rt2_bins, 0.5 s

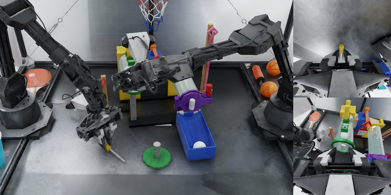R -46 56 213, 73 23 -64, 29 -96 -1, 45. L -117 149 22, -13 -16 -98, 74 -67 1, 16. Camera -830 7 729, 81 1 -59, 1 -100 0

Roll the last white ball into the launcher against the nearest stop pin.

0 100 108 130 125 139 131 109 129 129 126 127 127 128 156
